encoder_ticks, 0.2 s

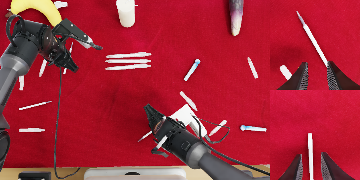R joints 49 108 -50 -3 38 109, 182 -85 48, -1 0 -100, -82 -58 1, 22. L joints -12 125 -89 2 61 26, 400 217 65, -5 1 -100, -65 -76 2, 22. Camera 257 -10 853, 5 0 -100, -2 -100 -1
2604,3278,1481,2012,2486,3283,22,1908,3475,1036,2069,2746,2349,22

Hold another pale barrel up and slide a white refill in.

2604,3278,1481,2012,2486,3283,22,1967,3451,1072,2070,2719,2279,23
